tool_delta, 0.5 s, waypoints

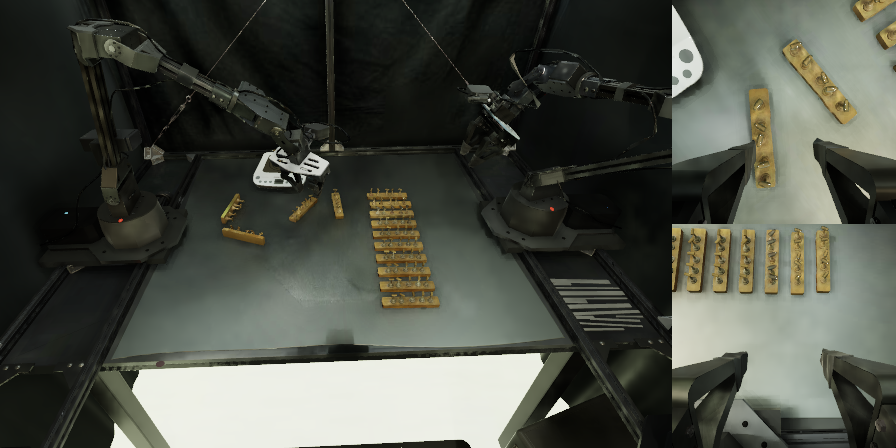R 317 427 804, -57 82 -1, -3 -1 100, 54. L -73 517 790, 23 92 30, 83 -3 -55, 44. Camera 588, 0 62 79, 100 1 0

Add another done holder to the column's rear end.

R500500500500500500500 L480483504507499492501
